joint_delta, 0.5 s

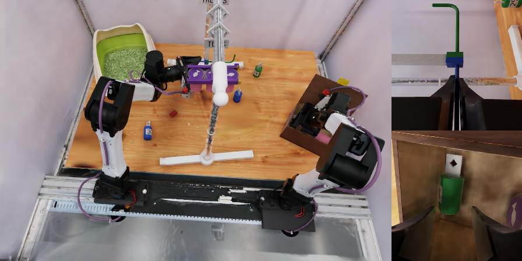R joints -25 85 43 -17 -19 3, 303 -379 51, 56 10 -82, -29 -90 -31, 48. L joints -16 112 62 47 53 94, 475 49 214, 36 -93 -3, 0 4 -100, 5. Camera -193 27 921, 46 2 -89, 6 -100 1

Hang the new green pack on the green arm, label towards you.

R505447590339510510500 L500500500500500500495
